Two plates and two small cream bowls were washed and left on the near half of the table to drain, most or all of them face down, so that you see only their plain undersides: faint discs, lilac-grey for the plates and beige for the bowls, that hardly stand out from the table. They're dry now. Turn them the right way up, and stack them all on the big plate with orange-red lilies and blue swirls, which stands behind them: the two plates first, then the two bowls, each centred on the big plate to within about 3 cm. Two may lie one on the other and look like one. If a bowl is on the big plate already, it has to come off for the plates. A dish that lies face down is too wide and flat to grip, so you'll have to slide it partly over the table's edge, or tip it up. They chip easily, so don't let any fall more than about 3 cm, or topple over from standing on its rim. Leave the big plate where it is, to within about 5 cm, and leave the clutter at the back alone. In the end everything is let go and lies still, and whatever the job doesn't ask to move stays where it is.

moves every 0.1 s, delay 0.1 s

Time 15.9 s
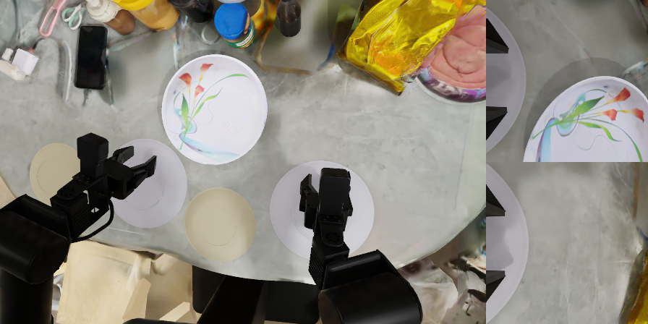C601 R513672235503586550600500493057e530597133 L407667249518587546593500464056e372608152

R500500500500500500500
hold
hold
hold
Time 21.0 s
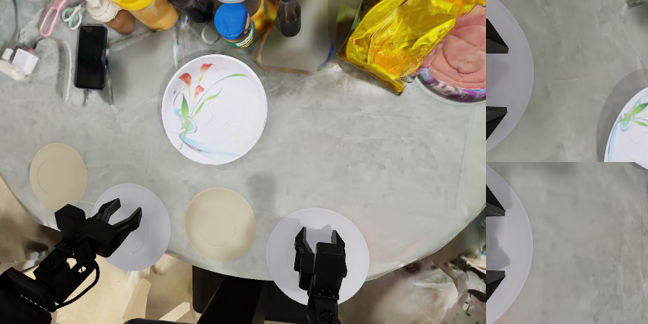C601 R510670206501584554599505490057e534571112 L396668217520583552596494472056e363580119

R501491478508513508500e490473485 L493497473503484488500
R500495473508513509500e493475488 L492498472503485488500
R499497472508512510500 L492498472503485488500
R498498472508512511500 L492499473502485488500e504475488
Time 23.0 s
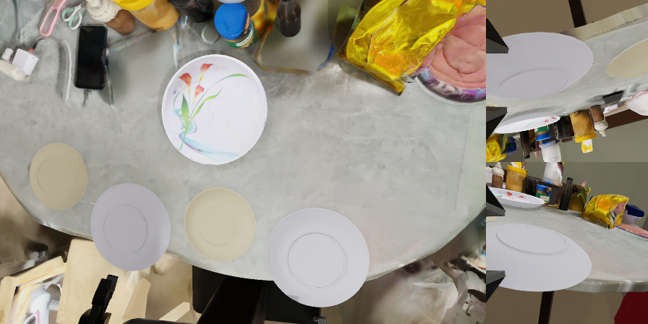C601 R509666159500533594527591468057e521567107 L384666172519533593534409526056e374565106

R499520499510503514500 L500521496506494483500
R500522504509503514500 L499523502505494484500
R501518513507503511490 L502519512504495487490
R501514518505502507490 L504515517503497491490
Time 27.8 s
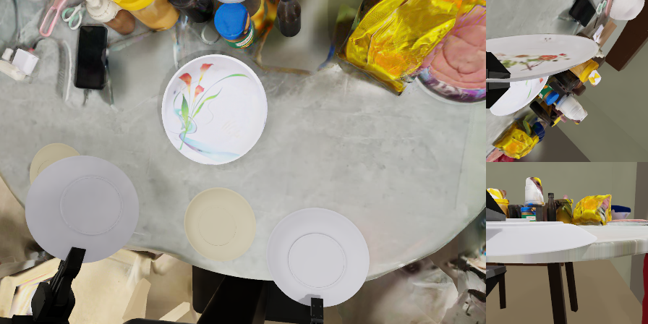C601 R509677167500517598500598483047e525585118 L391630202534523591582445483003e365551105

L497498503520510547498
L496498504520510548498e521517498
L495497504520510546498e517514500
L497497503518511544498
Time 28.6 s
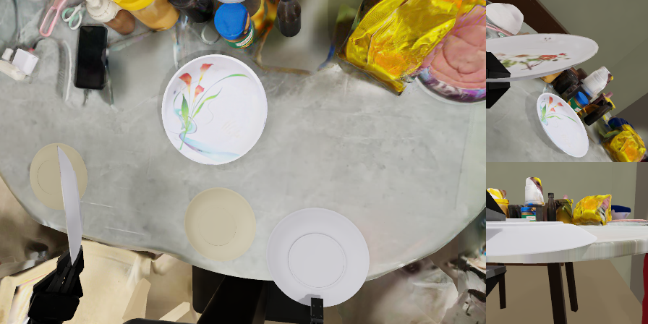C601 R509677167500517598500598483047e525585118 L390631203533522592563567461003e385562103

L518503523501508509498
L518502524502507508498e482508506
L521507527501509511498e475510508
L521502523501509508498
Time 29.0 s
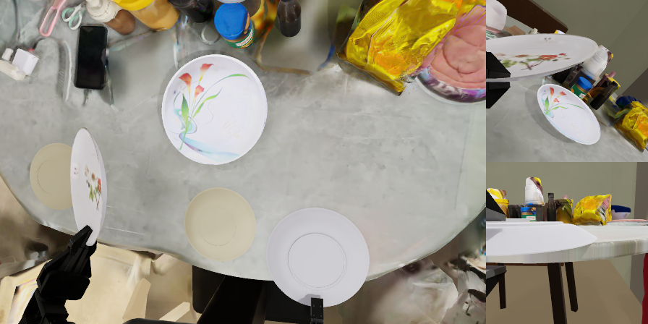C601 R509677167500517598500598483047e525585118 L396635212538529588546576455003e381566104

L520503524501508508498
L522507527501510511498e477518515
L518502525503508508498e470513515
L521503522502510508498
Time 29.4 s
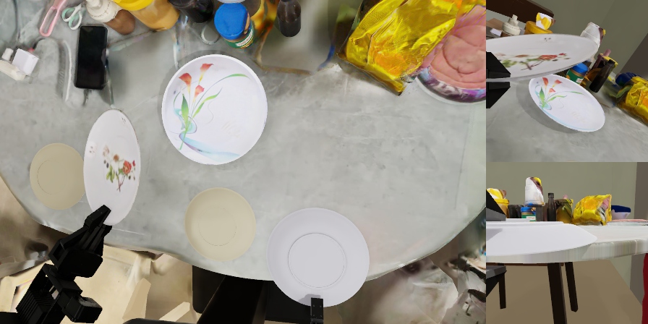C601 R509677167500517598500598483047e525585118 L403639222543535583530582450003e375572109

L522508525502511510498
L518503524503508507498
L517505524503508508498e483521522
L519511526502510511498e481524528
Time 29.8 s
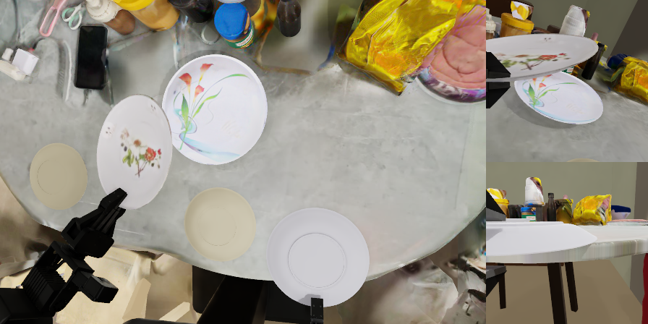C601 R509677167500517598500598483047e525585118 L410642230549540578513585449003e369580115

L517506521502509508498
L517506522503509507498
L519512525502511510498
L515507522502508507498
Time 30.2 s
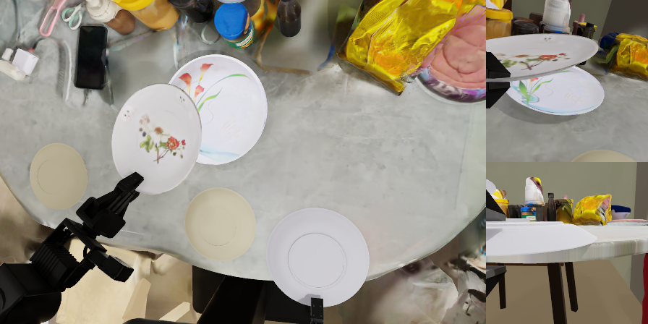C601 R509677167500517598500598483047e525585118 L416648238553546571494586449003e364588125

L516506523504509507498
L519512524503512510498
L515507522503509508498
L515507523503508507498
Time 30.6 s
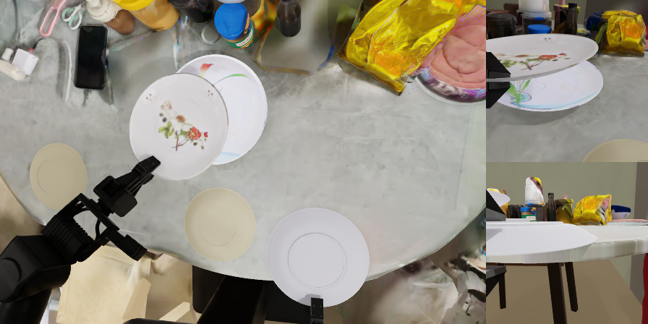C601 R509677167500517598500598483047e525585118 L422653247556550565477586454003e362597137

L518515523503510508498
L513509520503507505498
L510510516502503503498
L510515512501503503498
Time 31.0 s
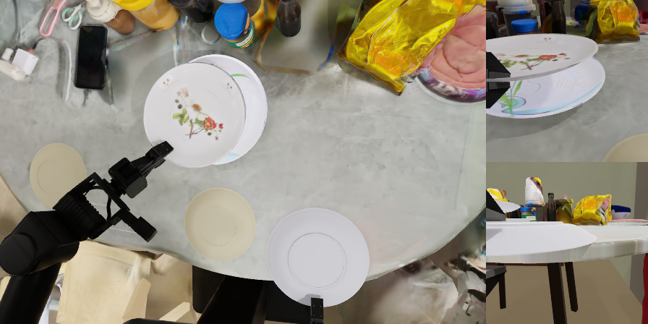C601 R509677167500517598500598483047e525585118 L428658254558554561465584459003e363603147

L511514511501503502498
L506506509
L505505506
L505507505
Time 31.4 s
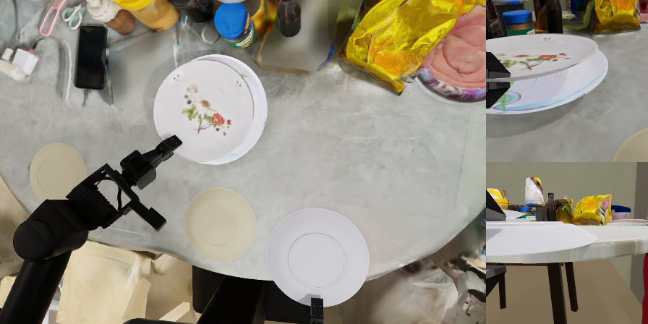C601 R509677167500517598500598483047e525585118 L430664257558555560462584461003e364606152

L505507504
L504505504
L504505504
L504505504
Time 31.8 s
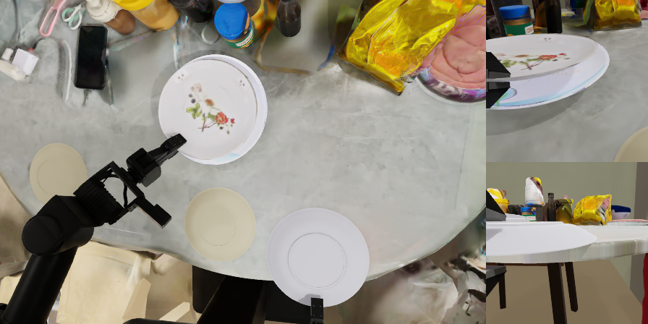C601 R509677167500517598500598483047e525585118 L432667258559555560461584461003e366607154

L504504504
L503504504
L502501503
L501499503
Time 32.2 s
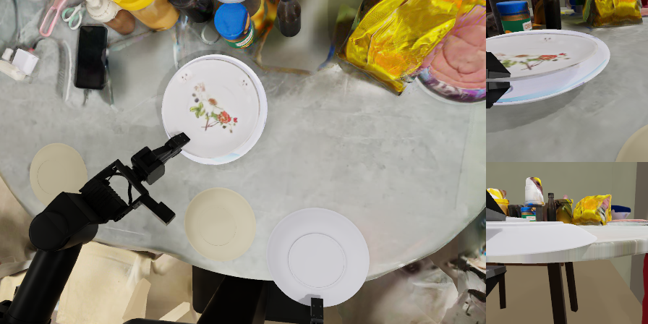C601 R509677167500517598500598483047e525585118 L433670259559555560462584461003e367608156

L501498502
L501498502
L501498502
L501498502
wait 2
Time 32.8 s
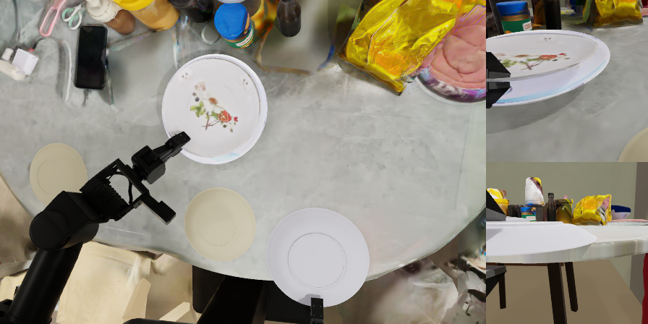C601 R509677167500517598500598483047e525585118 L433669260559555560462584461003e367608156

hold
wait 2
R500500500500500500460
R500500500500500500460
R500500500500500500466
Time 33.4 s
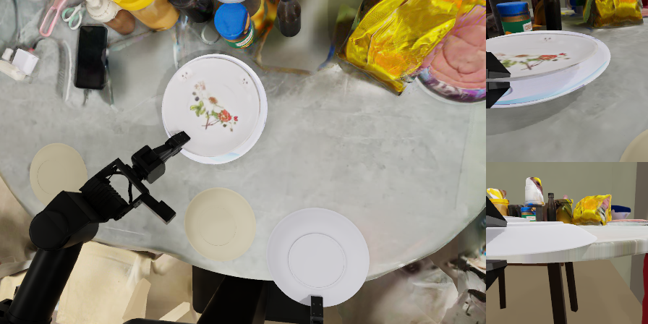C601 R509677167500517599500599483030e525585118 L433669260559555560461584461003e367608156

R500501499499500500477
R500501499499500500477
R501501499499500500477
R501487501 L500501500500500500514
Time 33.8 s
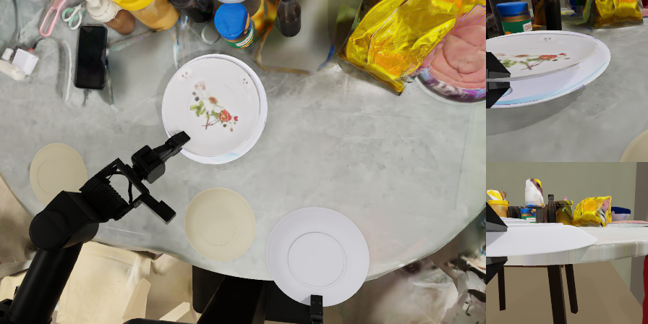C601 R509676167500517599500599483024e526584118 L433669260559555560461584461003e367608156

R501472504 L500501500500500500506
R501471502
R501470503501500499480 L499501498
R501466506501499498482 L498501498
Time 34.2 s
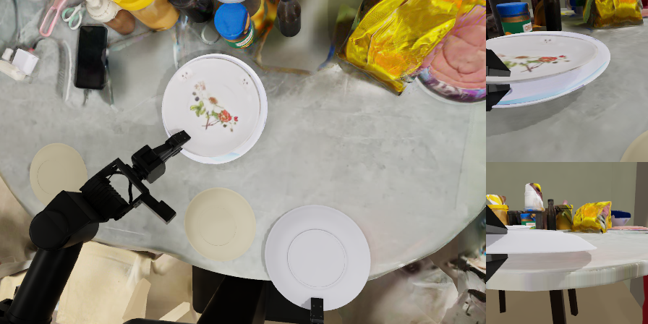C601 R509668169500517598500598483019e530577114 L433669260559554560462584462007e367608156

R501467506501499498484 L497500498
R501468508501499497486 L495499495499500500508
R501467510501499496488 L493499493499500500508
R501466512501499496490 L492501491499500500506
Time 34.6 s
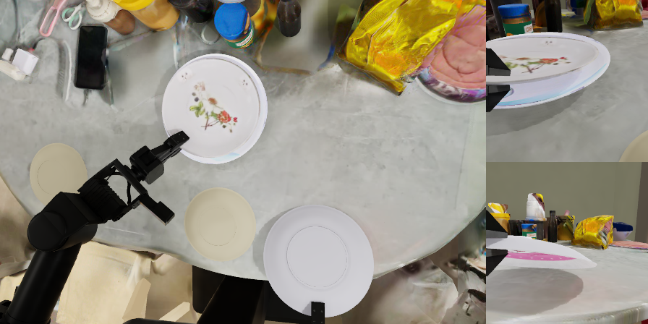C601 R509655174499516599504599484010e534567111 L432668259559554560462584461011e367607155

R501480506500500498493e501483494 L494501493
R502480508500497496495e503482495 L492500491500500501505
R502474513499495493500 L488498488500500501505
R502476512500495494500 L488500488
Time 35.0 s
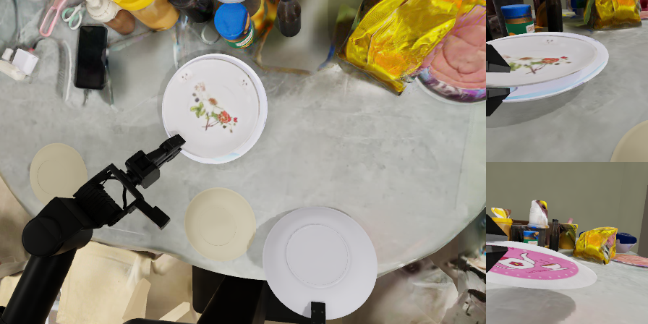C601 R509645179497516599511598485003e537560109 L430667257559554560462584461017e365606152

R501477515499492493500 L484497485499500500508
R500473522499487490500 L479494479499500500508
R500469524500485489500 L474494484496496499534
R500470524500485488499 L473496490493491497531
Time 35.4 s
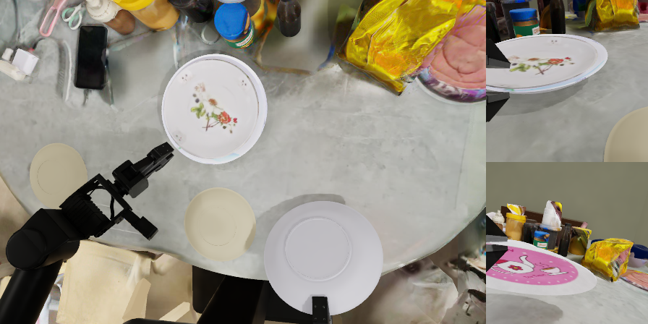C601 R509636186485520597526595484002e545553112 L423664251558554561464584460031e360602147

R500481514503488480499 L471498497492488496519
R500491504507491472499 L472500499490487495500e497493489
R500499499509492463499e467504480 L472500501491486494500e499494490
R501499501511491456499e459505478 L472499501491487494500
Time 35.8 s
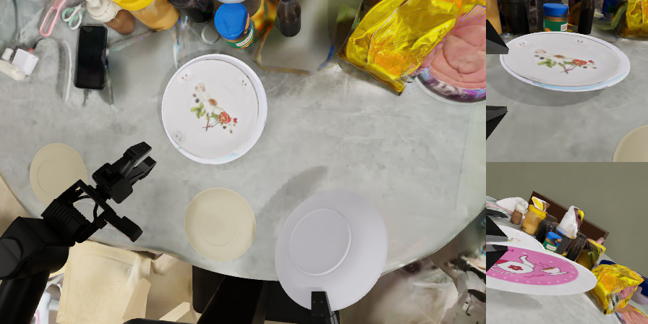C601 R508629191475522595565576500002e546550112 L411662251551557565481581444055e360598141

R505500500512491452499 L472500501491486494500
R505500500512489450499 L473499503492486494500
R506501501512490449499 L474500501491486494500
R507500501512491448499 L473500502491486494500
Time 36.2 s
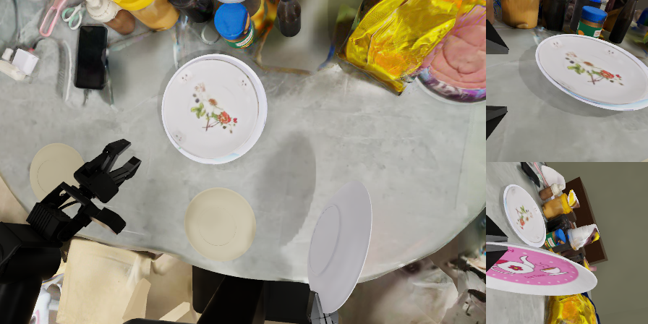C601 R507629190475521595596521520002e530552105 L401662252544560567499575434055e361598138

R507500501512491450499 L474501502492486494500
R508499501511491452499e466505497 L474501502492486495500
R508499502509493460499e492496499 L475502502492486494500
R504497502508492466499 L475501502492486494500
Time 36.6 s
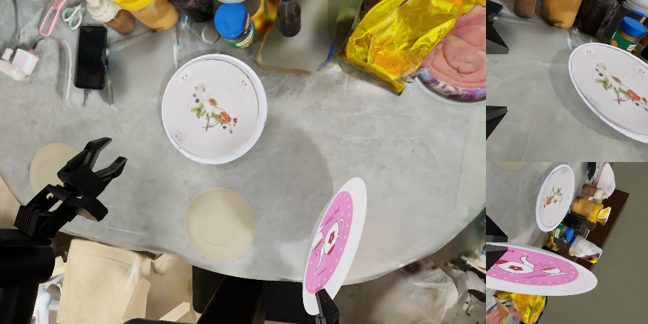C601 R508630190477521595581451531002e512554101 L391662253536564568520565427055e365598136

R493501513504491477499 L476502502492487495500
R486505526500491487499e512501501 L479501503493488496500e498499501
R486503525499493492499e520501502 L484501503495491497500e493498502
R482503524499491493499 L486501502495492497500
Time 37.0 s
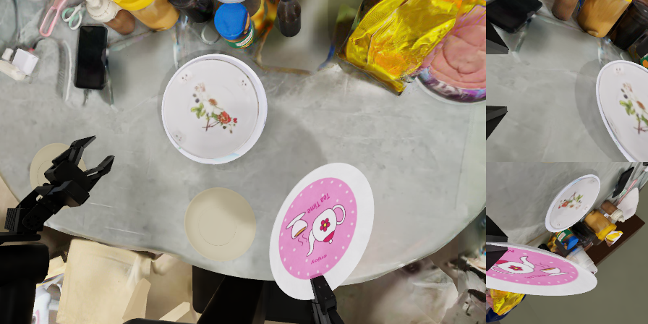C601 R506632197474525593559427536002e514554101 L382662254529569567539555426055e368599135

R480506527499490491499 L483502502494490496500
R484503526500492493499e519510505 L485500503496491496500
R484502527501492493499e526510507 L484500503496491496500e496500503
R479505528500489491499 L481501503495489496500e494500504
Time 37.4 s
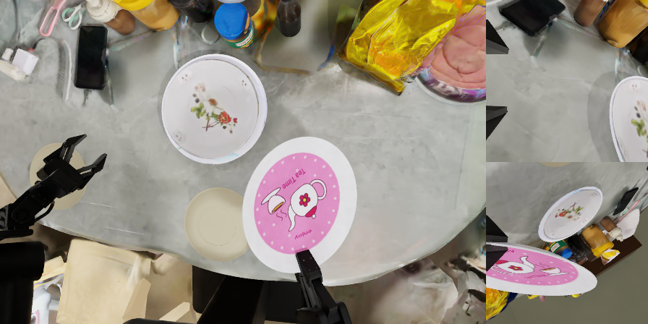C601 R500635206467530589545422543002e520557103 L375663255524572565552547429055e368600136

R483503525500491493499 L484500503496491498500
R485503526501492492499e524517512 L485500503496491497500
R482506529501490490499e531521516 L482501503495489495500
R481502524501490493499 L484500503496491496500e494501506
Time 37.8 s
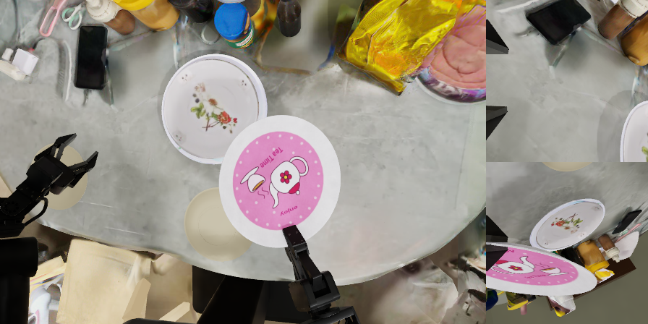C601 R493639216460536584528417549002e527564107 L368664255518576563564539434055e368601138

R483504525501491493499 L485500504496491496500e492501507
R482508528501489491499 L481501503495489496500
R485504525502491493499e517524520 L485500503496491497500
R486506525502492493499e517525523 L485500504496491497500
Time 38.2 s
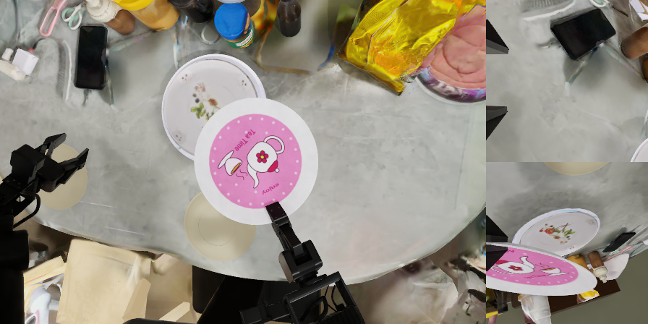C601 R486642226453541578511415551002e533574114 L362665256514579560576531442055e367602141

R482510527501489491499 L482501504495488496500e495504512
R486506524502491493499 L485500504497490496500e493501510
R487506525503491493499 L485501504497491497500
R484512527502489491499 L481503503495489496500
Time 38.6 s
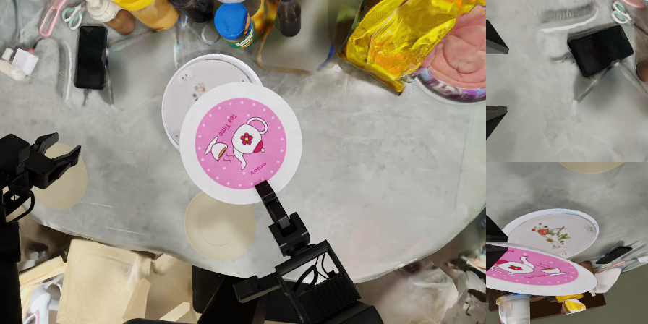C601 R480646235448545573495414550002e537584123 L356665257510582557585523453055e367604145

R487507524502491493499 L485502503496491497500
R487507524502491493499 L485503504496490497500
R484511526502489491499 L483506503495488496500
R487507524503491493499 L486503504497491497500e494502513
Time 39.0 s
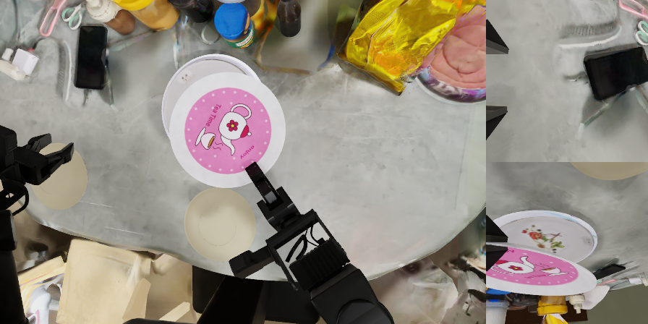C601 R475651244444550566479414547002e539594135 L349667258505585552592515465055e367606151

R487508524503492494499 L486504504496490496500e493502515
R485515525502491492499 L480507503494487496500
R489510519502493495499 L486503505497491497500
R492510515501496498499 L488503505497492498500
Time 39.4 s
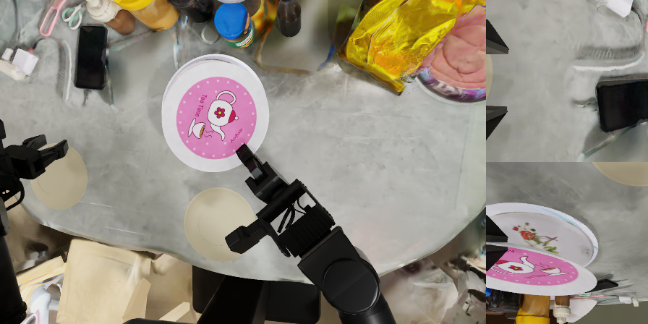C601 R469655253441553561465415541002e539601147 L343669258502588547598508480055e366608157

R492516511500497498499 L486506501496490497500
R492515511501498498499 L486505503497490497500
R495508507 L492503502498494498500
R496507505 L494502503498496498500e494499508
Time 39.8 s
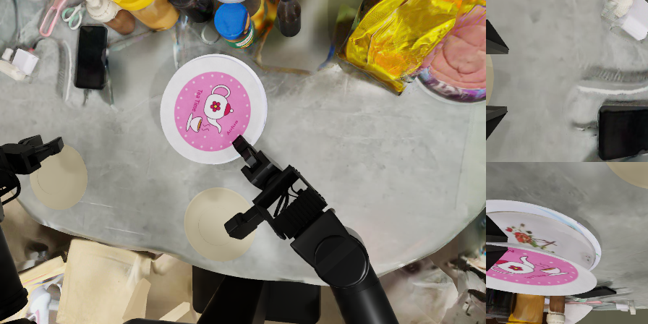C601 R466661257440554559462416538002e537604154 L338671259500590543600504491055e367609163

R496509504 L493503501498495498500e494499508
R496509503 L490502501498495500500
R497507503 L493502501498496499500
R498505503 L494501501499497499500
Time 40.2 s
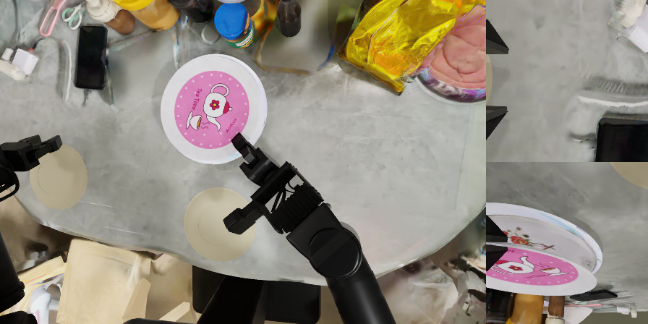C601 R465664258440554559462416538002e536606156 L336672260499591541600502498055e366609166

R498505503 L494501501499497499500
R498505502 L495502500499497499500
R498505502 L495502501499497499500
R498504502 L496502500499497500500
